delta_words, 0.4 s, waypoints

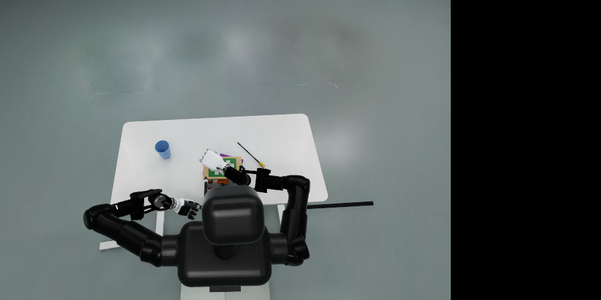R -96 1143 522, -43 90 10, -76 -42 49, 30, tips -45 121 184, -47 173 203, -49 123 148, -68 130 138, -88 137 128. L -105 1189 306, 100 3 0, -3 96 27, 17, tips 36 114 189, 39 170 200, 43 125 148, 65 130 140, 85 134 133. Camera 1309, 0 88 47, 100 0 0

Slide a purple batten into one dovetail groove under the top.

R down 10 near 1 open 6t500500500i500500500 L right 0 close 17t500500500
